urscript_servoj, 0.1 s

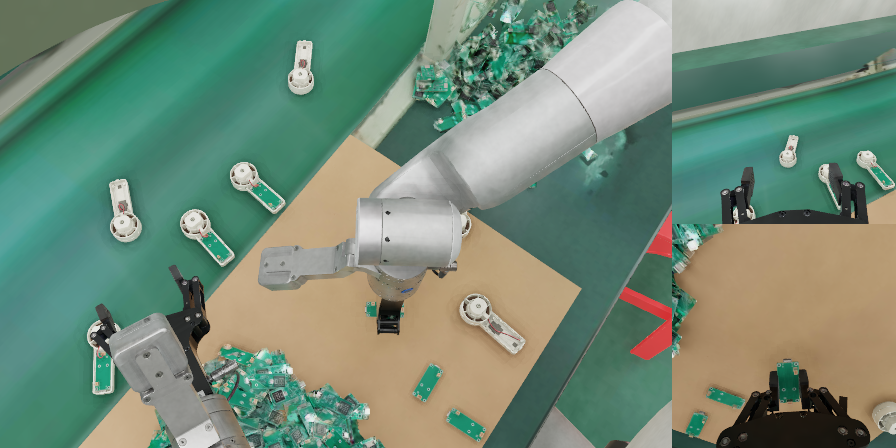R joints 74 15 -105 -90 136 53 -57, 327 8 57, 0 0 -100, 74 -67 0, 18. L joints 20 14 1 -120 -11 23 -4, 467 219 215, 96 -15 -24, -16 -99 -2, 71. Camera 219 182 804, 29 -25 -92, -65 -76 0
servoj([1.2887, 0.2561, -1.8359, -1.5624, 2.3722, 0.9190, -0.9863]) # right
rq_move(189) # right
servoj([0.3425, 0.2359, 0.0096, -2.0955, -0.1984, 0.4017, -0.0624]) # left
rq_move(0) # left

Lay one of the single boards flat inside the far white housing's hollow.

servoj([1.2885, 0.2595, -1.8361, -1.5637, 2.3703, 0.9200, -0.9841]) # right
rq_move(217) # right
